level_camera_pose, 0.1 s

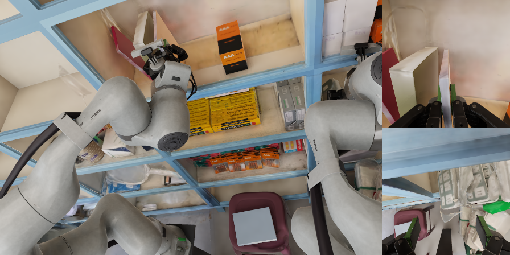R 215 722 484, 4 88 48, 99 3 -13, 87. L -262 496 639, -13 2 99, 99 -7 14, 12. Camera 1006, -28 79 54, 94 33 0
R554680371504588548599503487087 L435624410487502599599493514012

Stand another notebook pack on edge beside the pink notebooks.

L432626412482498598598493518000
